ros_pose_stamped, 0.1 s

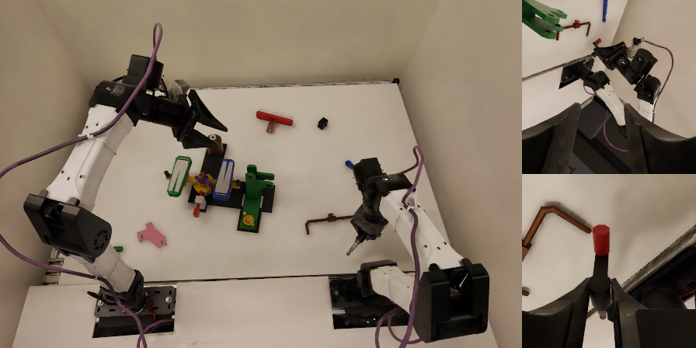R 142 -309 85, 9 -26 -96, -73 -68 11, 20. L 306 67 322, 15 -79 -60, 32 -53 78, 46. Camera -169 -24 945, 51 -1 -86, -4 -100 -1
right_pose: {position: {x: 0.1422, y: -0.3090, z: 0.0846}, orientation: {x: 0.911, y: -0.388, z: 0.096, w: 0.103}}
right_gripper: {position: 0.0199}
left_pose: {position: {x: 0.3059, y: 0.0667, z: 0.3218}, orientation: {x: 0.876, y: 0.178, z: -0.005, w: 0.448}}
left_gripper: {position: 0.0456}

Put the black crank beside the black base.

right_pose: {position: {x: 0.1620, y: -0.2715, z: 0.0878}, orientation: {x: 0.972, y: -0.204, z: 0.108, w: 0.032}}
right_gripper: {position: 0.0057}
left_pose: {position: {x: 0.3059, y: 0.0669, z: 0.3219}, orientation: {x: 0.876, y: 0.178, z: -0.005, w: 0.448}}
left_gripper: {position: 0.0462}
